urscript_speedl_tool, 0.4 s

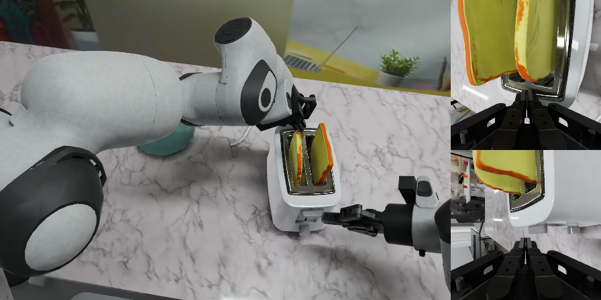R 217 744 267, -81 52 27, 53 85 -4, 2. L 171 736 493, 48 87 1, -87 48 -4, 1. Camera 931, 0 87 50, 100 0 0

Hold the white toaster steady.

speedl(in_tool([0.012, 0.020, 0.016, 0.01, -0.01, -0.01]), a=5) # right
rq_move(250) # right
speedl(in_tool([-0.002, -0.001, -0.001, 0.00, 0.00, 0.00]), a=5) # left
rq_move(255) # left
